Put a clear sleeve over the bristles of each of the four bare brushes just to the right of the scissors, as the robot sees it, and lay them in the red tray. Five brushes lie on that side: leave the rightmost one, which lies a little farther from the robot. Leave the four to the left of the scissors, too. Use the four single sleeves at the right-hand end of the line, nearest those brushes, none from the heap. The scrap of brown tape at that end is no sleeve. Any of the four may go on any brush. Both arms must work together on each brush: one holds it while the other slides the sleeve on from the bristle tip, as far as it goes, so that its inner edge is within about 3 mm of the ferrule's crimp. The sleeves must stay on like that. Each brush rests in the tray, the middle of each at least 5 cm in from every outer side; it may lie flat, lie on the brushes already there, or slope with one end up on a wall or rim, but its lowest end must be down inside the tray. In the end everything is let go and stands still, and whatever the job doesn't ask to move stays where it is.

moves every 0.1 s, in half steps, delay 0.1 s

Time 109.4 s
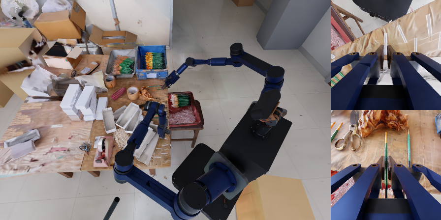C553 R496760507435574485477500597005 L498761383500600500464500407006

R500496502
hold
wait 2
R504500498
R509502491498500500500
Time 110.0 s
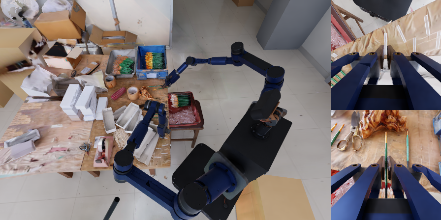C553 R497759506435574484477500597005 L498761383500600500464500407006

R518504482494500499500
R527506473492502499500
R536506464492504499500
R545506455490504497500
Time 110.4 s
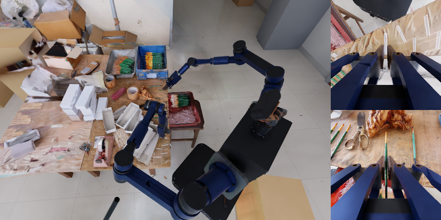C553 R501760500435574481478506597005 L498761383500600500464500407006

R554504448488504497500
R561500437488502497500
R566496422485502496500
R568492424485504496500
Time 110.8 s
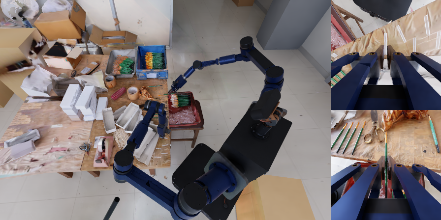C553 R514760486436573475481516597005 L498761383500600500464500407006

R573488417486504498500
R575484413486504498500
R571482413486504498500
R565480416486504498500
